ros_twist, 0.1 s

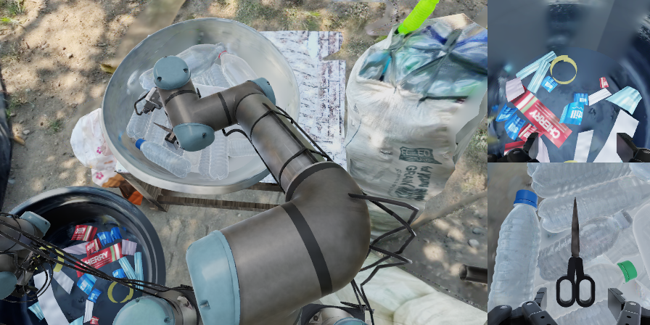R 494 225 615, 3 9 -100, 93 -36 -1, 72. L 79 694 326, -7 -20 -98, -95 31 0, 87. Camera 71 -15 1498, 37 7 -93, 10 -99 -4

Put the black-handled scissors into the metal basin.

right_twist: {linear: {x: -0.026, y: -0.060, z: 0.218}, angular: {x: 0.00, y: 0.00, z: 0.00}}
right_gripper: {position: 0.073}
left_twist: {linear: {x: 0.000, y: 0.000, z: 0.000}, angular: {x: 0.00, y: 0.00, z: 0.00}}
left_gripper: {position: 0.088}
